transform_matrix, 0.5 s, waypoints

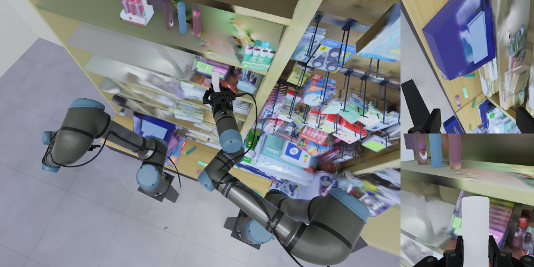R 440 132 1103, 82 50 -27, 53 -85 4, 31. L 100 740 586, 48 -42 -77, 81 -12 57, 88. Camera -68 -25 1875, 34 15 -93, 41 -91 0
right matrix: 0.207 0.533 0.821 0.440 0.181 -0.845 0.503 0.132 0.962 0.045 -0.271 1.103; gripper: 0.031
left matrix: 0.333 0.812 0.479 0.100 0.900 -0.122 -0.419 0.740 -0.282 0.571 -0.771 0.586; gripper: 0.088

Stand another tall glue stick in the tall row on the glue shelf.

right matrix: 0.006 0.365 0.931 0.527 0.000 -0.931 0.365 0.200 1.000 -0.003 -0.006 1.261; gripper: 0.000
left matrix: 0.334 0.812 0.479 0.100 0.900 -0.123 -0.419 0.740 -0.281 0.571 -0.771 0.586
